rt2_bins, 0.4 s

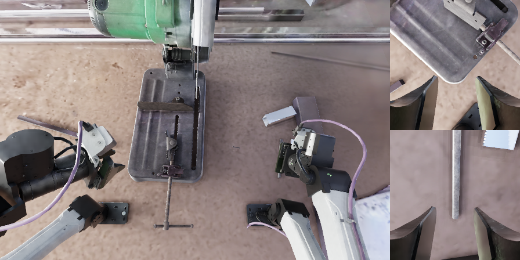R 167 -343 56, 42 -11 -90, -18 -98 3, 45. L 146 177 249, 48 -58 -66, -76 -65 0, 45. Camera 56 -31 738, 33 1 -94, 1 -100 -1

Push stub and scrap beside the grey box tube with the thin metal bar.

0 155 128 164 120 72 135 123 128 128 128 128 128 128 122
